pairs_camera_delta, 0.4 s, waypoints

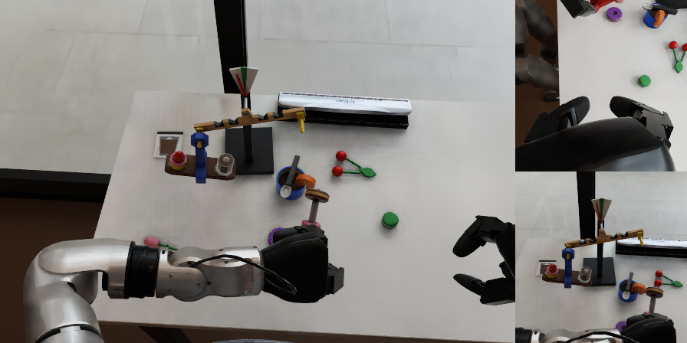R 276 126 600, -54 28 80, 16 -89 42, 24, tips -13 62 125, -13 94 122, -48 37 56. L 68 135 659, 11 13 98, 96 22 -14, 25, tips 22 70 121, 25 102 127, 51 42 48. Camera 709, -1 -50 -86

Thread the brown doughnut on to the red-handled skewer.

R: position x=-22 y=-10 z=+7 rotation rx=-3.9 ry=-8.9 rz=+1.7 grip=+7 thumb thumb_x=+0 thumb_y=+1 thumb_z=+0 index index_x=+0 index_y=+0 index_z=+0 | L: position x=-3 y=-9 z=-2 rotation rx=+2.8 ry=+3.8 rz=+0.7 grip=-25 index index_x=+0 index_y=+0 index_z=+0 middle middle_x=+0 middle_y=+0 middle_z=+0
